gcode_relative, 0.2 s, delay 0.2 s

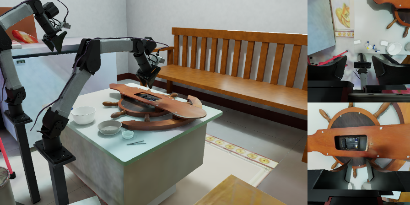R 545 -185 157, 57 12 -82, -1 -99 -15, 46. L 273 283 319, 49 3 -87, 4 -100 -1, 87. Camera -278 -1086 513, 65 67 -35, 72 -69 0

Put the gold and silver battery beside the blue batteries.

T1 G91 G1 X7.4 Y6.9 Z-9.3 A0.5 B-0.6 C-0.3 S45.7
